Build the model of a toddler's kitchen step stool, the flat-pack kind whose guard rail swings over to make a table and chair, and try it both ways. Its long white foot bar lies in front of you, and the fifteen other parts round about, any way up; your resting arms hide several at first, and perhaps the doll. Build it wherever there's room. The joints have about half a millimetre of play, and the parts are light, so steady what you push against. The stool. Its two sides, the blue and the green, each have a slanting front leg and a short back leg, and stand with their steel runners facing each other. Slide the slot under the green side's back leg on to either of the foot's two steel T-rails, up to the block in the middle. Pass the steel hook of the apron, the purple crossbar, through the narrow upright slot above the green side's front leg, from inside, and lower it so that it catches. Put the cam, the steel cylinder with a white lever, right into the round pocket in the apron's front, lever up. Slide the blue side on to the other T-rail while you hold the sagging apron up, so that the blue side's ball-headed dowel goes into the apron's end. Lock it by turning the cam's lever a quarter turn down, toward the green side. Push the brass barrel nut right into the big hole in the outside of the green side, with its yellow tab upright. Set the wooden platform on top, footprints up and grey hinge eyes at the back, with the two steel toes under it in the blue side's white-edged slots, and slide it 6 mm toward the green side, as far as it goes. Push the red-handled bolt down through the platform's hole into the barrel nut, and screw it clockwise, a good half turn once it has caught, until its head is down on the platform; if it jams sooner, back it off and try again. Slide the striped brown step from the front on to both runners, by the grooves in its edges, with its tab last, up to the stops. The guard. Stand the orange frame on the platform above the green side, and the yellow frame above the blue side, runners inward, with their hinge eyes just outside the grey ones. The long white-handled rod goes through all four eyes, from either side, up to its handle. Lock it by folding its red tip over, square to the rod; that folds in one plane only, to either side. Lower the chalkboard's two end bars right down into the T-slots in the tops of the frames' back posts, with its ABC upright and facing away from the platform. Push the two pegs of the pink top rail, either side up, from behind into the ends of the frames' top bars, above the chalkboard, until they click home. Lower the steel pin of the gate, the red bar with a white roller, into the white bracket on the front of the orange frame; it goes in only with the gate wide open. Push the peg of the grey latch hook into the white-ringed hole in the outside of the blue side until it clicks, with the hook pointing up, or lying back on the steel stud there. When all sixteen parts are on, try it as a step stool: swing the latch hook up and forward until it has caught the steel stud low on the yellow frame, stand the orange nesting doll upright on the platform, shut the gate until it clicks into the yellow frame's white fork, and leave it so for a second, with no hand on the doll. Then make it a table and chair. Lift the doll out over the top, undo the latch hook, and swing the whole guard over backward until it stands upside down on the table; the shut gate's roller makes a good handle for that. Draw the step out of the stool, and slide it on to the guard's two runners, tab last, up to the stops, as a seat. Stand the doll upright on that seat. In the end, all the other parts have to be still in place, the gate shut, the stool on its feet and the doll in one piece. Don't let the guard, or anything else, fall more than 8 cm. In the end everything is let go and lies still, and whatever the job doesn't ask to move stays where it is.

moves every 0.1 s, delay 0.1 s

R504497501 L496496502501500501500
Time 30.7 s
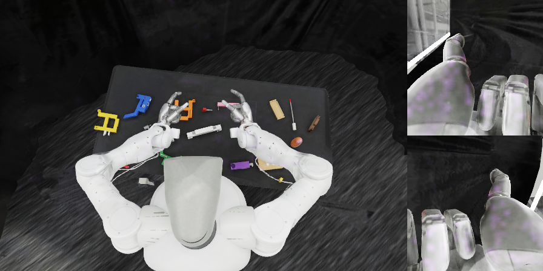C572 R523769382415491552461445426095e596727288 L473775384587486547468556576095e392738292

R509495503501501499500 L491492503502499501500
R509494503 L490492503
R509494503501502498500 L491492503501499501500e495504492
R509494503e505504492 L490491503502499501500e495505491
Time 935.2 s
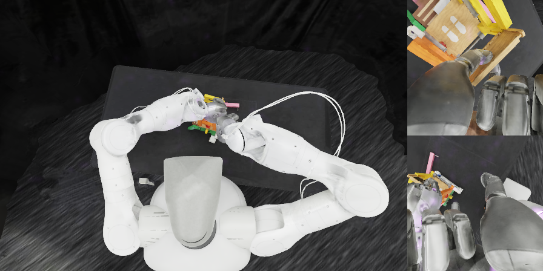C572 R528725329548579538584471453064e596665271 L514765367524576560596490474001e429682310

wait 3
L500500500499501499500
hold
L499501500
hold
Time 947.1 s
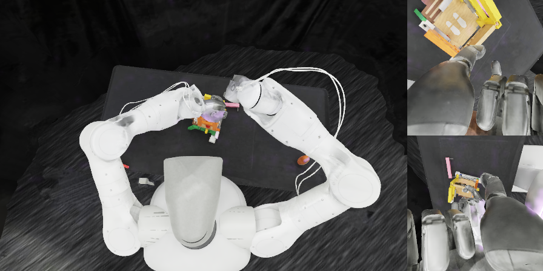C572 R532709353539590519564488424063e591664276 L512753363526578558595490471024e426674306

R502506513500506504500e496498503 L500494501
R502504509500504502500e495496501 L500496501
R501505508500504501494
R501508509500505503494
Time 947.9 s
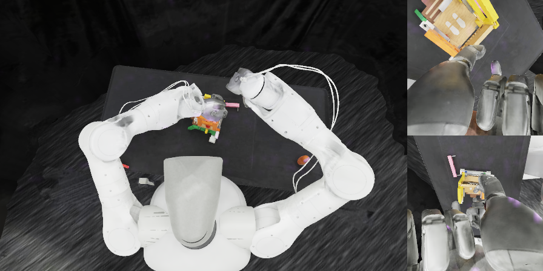C572 R534715361534593513553493415056e590666281 L512751363526578558595490471024e426673305

R501508508499504502500e495498503
R501508508500504502500
R501511508500504502500
R501511508500504502500
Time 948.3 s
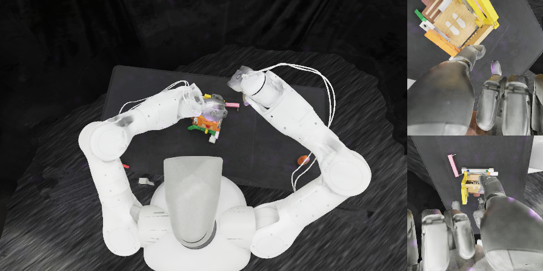C572 R535719365531594511547494412056e589667282 L512751363526578558595490471024e426673305

R501511508500504502500
R501512508500503502500
R501512508500503503500
R501512508500504503500
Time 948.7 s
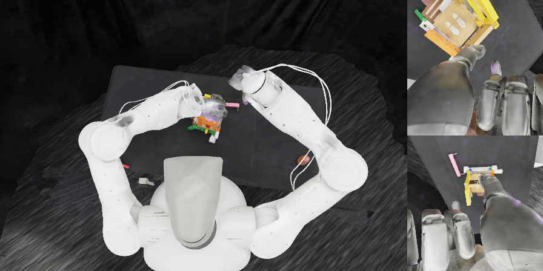C572 R535724368528595509543496410056e589669285 L512751363526578558595490471024e426673305

R501510507500504502500
R501510506500503501494
R501512506500503502494
R501513507499503502500
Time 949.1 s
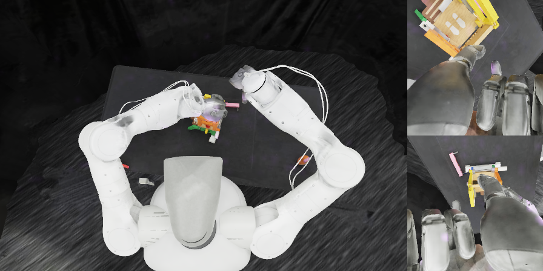C572 R536729371526596508538497408051e589671287 L512751363526577558595490471024e426673305

R501512507499503502500
R500512506500503502500
R501513506500503502500
R501513507500503502500
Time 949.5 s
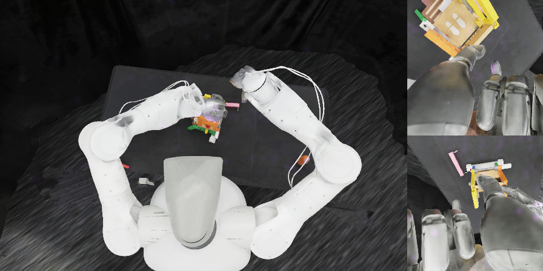C572 R536734374523597506534498406050e589673289 L512751363526577558595490471024e426673305

R501513507500503502500
R501513506500503502500
R501513506500503501500
R500513506500503501500
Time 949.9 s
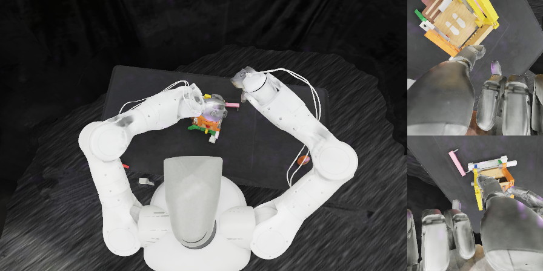C572 R537739376521598505530499405050e588676291 L512751363526577558595490471024e426673305

R500513505499503502500
R501513505499503502500
R501513506500503501500
R501513506500503501500
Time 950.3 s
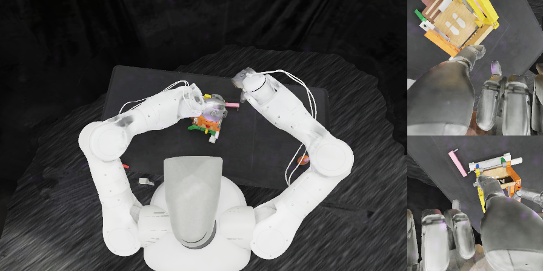C572 R537745379519598504525499403050e587678293 L512751363526577558595490471024e426673305

R501513505500502502500
R500513505500502502495
R501513505500503501495
R501513505500503501500
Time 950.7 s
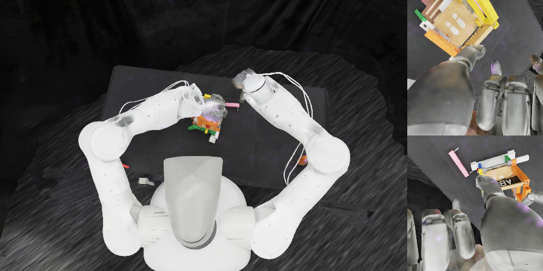C572 R538750381517599503522500402046e587681295 L512751363526577558595490471024e426673305

R500513505500502502500
R500513505500502502500
R501513505500503501500
R501514505500503501500
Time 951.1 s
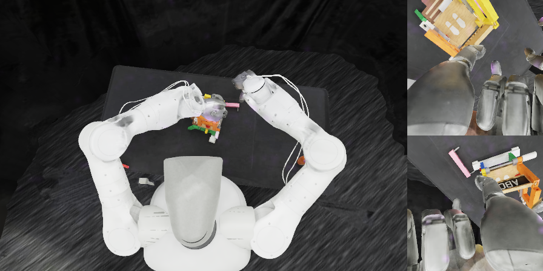C572 R538756383515599503518500402045e586684297 L512751363526577558595490471024e426673305

R500514505499502502500
R500513505499502502500
R500513504500502501500
R501513504500502501500
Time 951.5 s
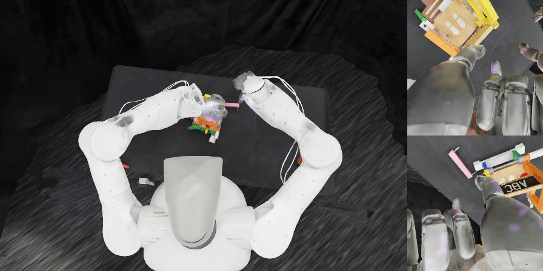C572 R538762385513599502515500401045e585687299 L512751363526577558595490471024e426673305

R501514504500502501500
R500514504500502501500
R500513505500502501500
R500513505500503502500
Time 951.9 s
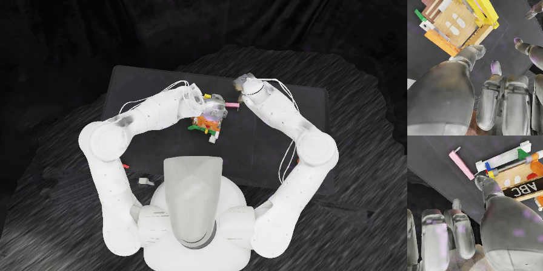C572 R539767387511599502512500401045e584690301 L512751363526577558595490471024e426673305

R500514504500503502500
R501514504
R500513504500502501500
R500513504
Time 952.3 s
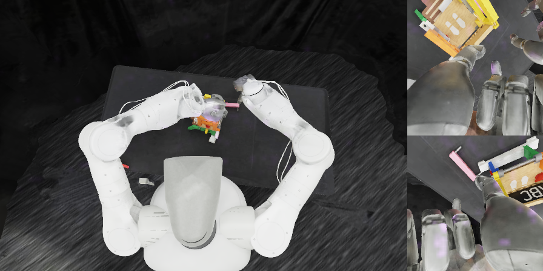C572 R539773389509600501508501400045e582694303 L512751363526577558595490471024e426673305

R500513504500502501500
R500514504
R500514504500502501500
R500514504499502502500
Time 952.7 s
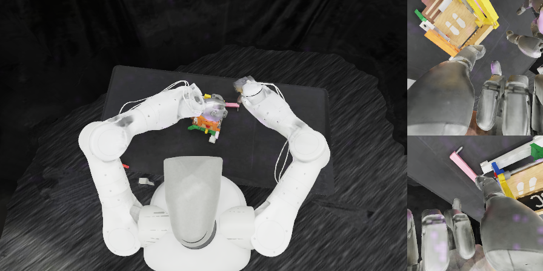C572 R539779391508600501506501400045e581697304 L512751363526577558595490471024e426673305

R500513504
R500507502
R500508502500501501500
R500512503500502501500
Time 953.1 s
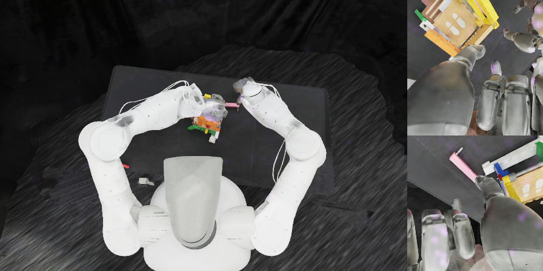C572 R540783392506600500504500400045e579700306 L512751363526577558595490471024e426673305

R499514502500502501500
R500513503
R500514504500502501500
R500514503
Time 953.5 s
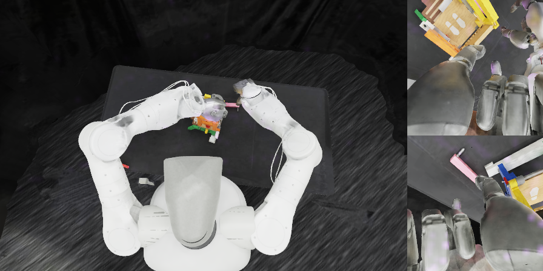C572 R540789394505600500501500400045e577704307 L512751363526577558595490471024e426673305

R500514503500502501500
R500514503
R499513503500501501500
R499512502
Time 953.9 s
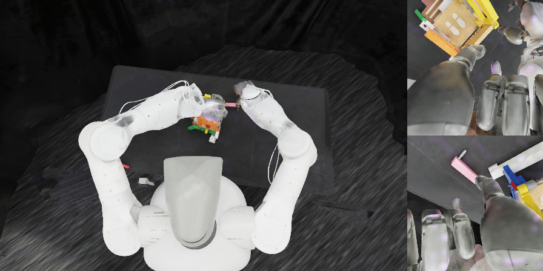C572 R540795395504600500498500400045e575708308 L512751363526577558595490471024e426673305

R500511502500501501500
R500511502
R499510502500501501500
R499508501
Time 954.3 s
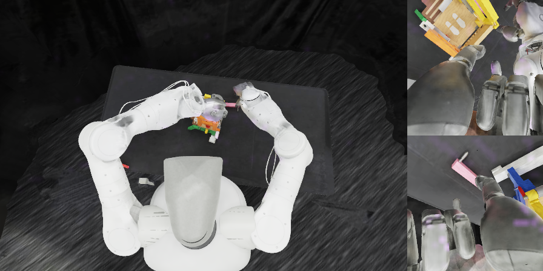C572 R541799396503600500497500400045e573711309 L512751363526577558595490471024e426673305

R499507501
R499507501500501501500
R499506501
R500505501
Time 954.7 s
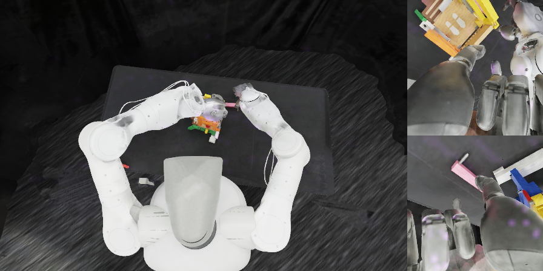C572 R541802396502600500496500400045e572714309 L512751363526577558595490471024e426673305

R500505501
R499505501
R499504501
R499503501500501501500
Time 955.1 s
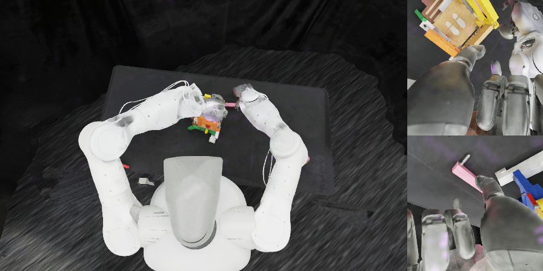C572 R541804397502600500496500400045e571716309 L512751363526577558595490471024e426673305

R500503501
R500504500
R499504500
R499504501
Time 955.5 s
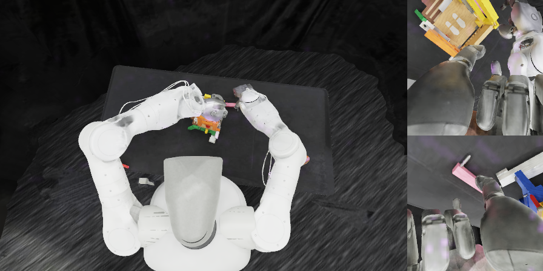C572 R541806397501600500494501400045e570717309 L512751363526577558595490471024e426673305

R499503501
R499503500
R500503500
R500504501
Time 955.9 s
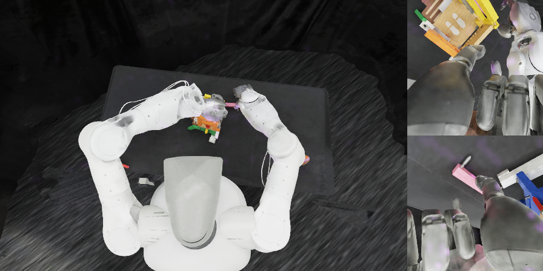C572 R541807397501600500494500400045e569718309 L512751363526577558595490471024e426673305

R499504501500501500500
R499502500
hold
hold
